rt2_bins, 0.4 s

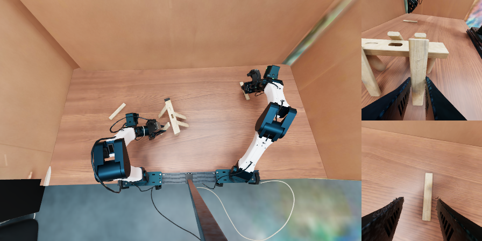R 530 -397 85, 52 14 -84, 23 -97 -2, 56. L 270 136 87, 23 -86 -46, -97 -26 0, 23. Camera 28 25 917, 33 1 -94, -3 -100 -2

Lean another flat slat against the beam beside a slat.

0 129 127 126 128 128 127 89 128 128 128 128 128 128 255
